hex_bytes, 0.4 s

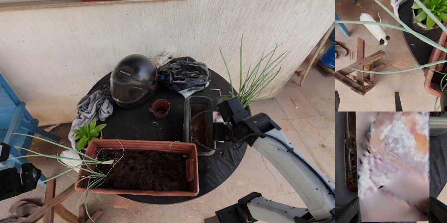R 224 608 320, 4 91 42, 100 0 -9, 65. L -414 490 117, -15 88 44, 95 1 31, 98. Camera 800, 0 82 58, 100 0 0

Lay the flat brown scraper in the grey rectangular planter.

8AE5D69C68167FF7F8703800800800800800800000
